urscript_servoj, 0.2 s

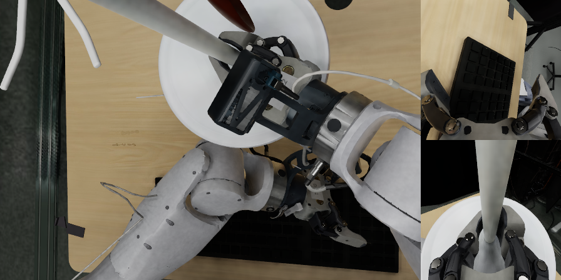R joints -60 -62 70 -102 -38 -28 43, 536 -48 343, 55 82 -12, 83 -55 5, 18. L joints 61 -96 -44 -62 32 -31 -62, 325 -186 54, -24 -80 -56, -77 -19 60, 126. Camera 442 -215 877, -1 32 -95, -1 -95 -32
servoj([-1.0420, -1.0799, 1.2268, -1.7791, -0.6566, -0.4805, 0.7578]) # right
rq_move(218) # right
servoj([1.0700, -1.6840, -0.7715, -1.0739, 0.5527, -0.5472, -1.0809]) # left
rq_move(0) # left

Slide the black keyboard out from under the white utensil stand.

rq_move(255) # right
servoj([1.0748, -1.6829, -0.7684, -1.0737, 0.5516, -0.5479, -1.0840]) # left
